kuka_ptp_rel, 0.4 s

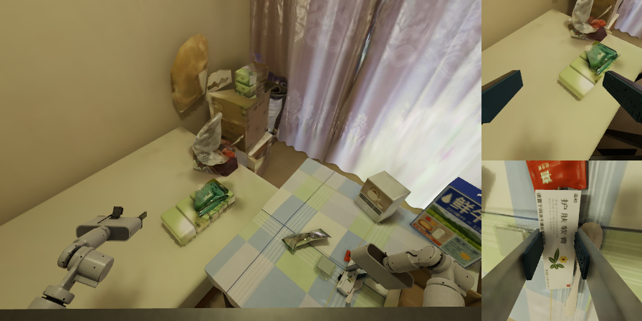R joints -93 86 125 -79 23 78 0, 365 -424 40, 19 23 -95, -61 -74 -30, 32. L joints -82 -89 105 -98 20 43 -21, 530 418 188, 76 1 -65, -2 -100 -4, 94. Torso joints 425. Base. Camera 57 -2 949, 71 0 -71, 0 -100 0

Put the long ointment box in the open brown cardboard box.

R: PTP_REL {A1 0.51, A2 0.66, A3 -0.26, A4 -4.79, A5 -1.15, A6 4.28, A7 2.25}
R: GRIP(29.3)
